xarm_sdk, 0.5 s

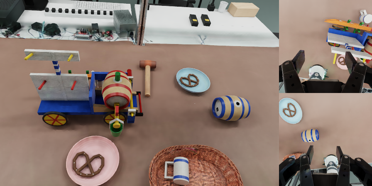R 519 -559 480, -12 3 -99, -19 -98 -1, 53. L 508 513 486, -7 3 -100, 18 -98 -4, 74. Camera -107 182 745, 65 -14 -75, -9 -99 10
right.set_servo_cartesian([518.6, -559.0, 480.4, -179.4, 7.1, -10.7])
right.set_gripper_position(530)
left.set_servo_cartesian([507.6, 512.9, 486.1, -177.8, 3.8, 10.5])
left.set_gripper_position(741)

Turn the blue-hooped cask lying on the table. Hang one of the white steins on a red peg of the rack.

right.set_servo_cartesian([482.8, -547.1, 419.9, -173.9, 9.3, -22.8])
right.set_gripper_position(257)
left.set_servo_cartesian([454.6, 452.8, 456.6, -176.7, 5.6, 9.4])
